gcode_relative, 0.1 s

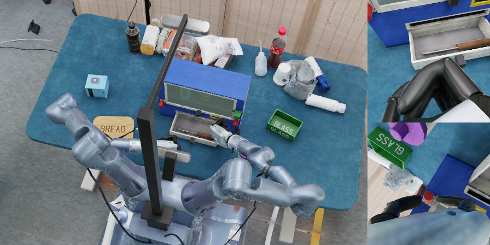R 366 -162 126, 76 -34 -56, 2 86 -50, 22, tips -1 95 115, -14 117 145, -20 78 90, -37 80 83, -54 81 72. L 280 62 69, 74 -10 -66, -20 -98 -8, 23, tips -1 96 119, 19 116 149, 19 79 82, 36 83 73, 54 83 67. Camera -562 -215 1787, 47 13 -87, 26 -96 0

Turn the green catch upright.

T1 G91 G1 X0.1 Y1.1 Z1.3 A-2.8 B0.5 C0.2 S28.8
T2 G91 G1 X0.0 Y0.0 Z0.0 A0.0 B0.0 C0.0 S28.8
